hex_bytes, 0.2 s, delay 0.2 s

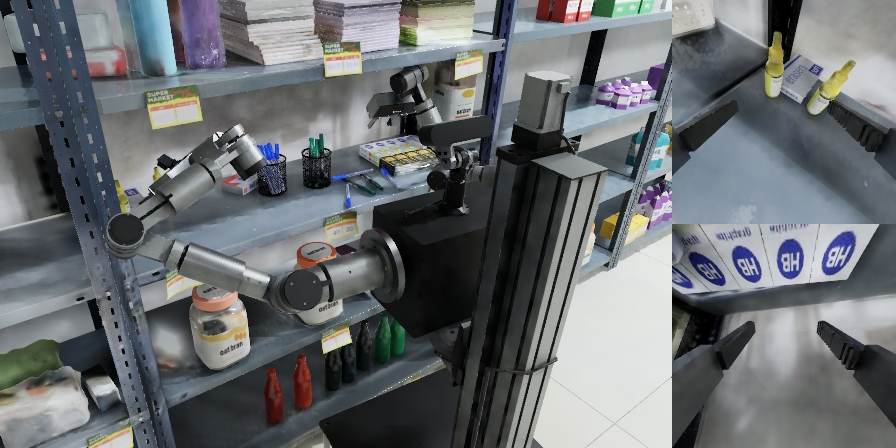R 143 539 1631, -28 69 66, -92 0 -39, 64. L -424 527 1097, -70 59 39, 37 -16 91, 92. Base. Camera 638, 0 49 87, 100 0 0

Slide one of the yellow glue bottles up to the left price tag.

8008008008008008004D28387E788F84D80A8345A5800800800
